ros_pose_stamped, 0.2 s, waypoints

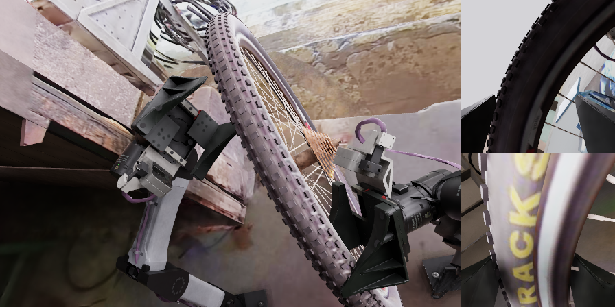R -9 -89 502, -30 86 42, 65 51 -57, 66. L 222 -10 615, -42 -84 35, -36 -20 -91, 87. Camera -70 -179 968, 48 37 -80, -12 -87 -47
right_pose: {position: {x: -0.0093, y: -0.0888, z: 0.5021}, orientation: {x: -0.439, y: -0.310, z: -0.233, w: 0.810}}
right_gripper: {position: 0.0658}
left_pose: {position: {x: 0.2223, y: -0.0098, z: 0.6151}, orientation: {x: -0.065, y: -0.566, z: 0.772, w: 0.282}}
left_gripper: {position: 0.0870}

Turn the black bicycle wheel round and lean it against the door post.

right_pose: {position: {x: -0.0096, y: -0.0859, z: 0.5046}, orientation: {x: -0.425, y: -0.267, z: -0.297, w: 0.812}}
right_gripper: {position: 0.0246}
left_pose: {position: {x: 0.2615, y: -0.0074, z: 0.6115}, orientation: {x: -0.107, y: -0.569, z: 0.781, w: 0.235}}
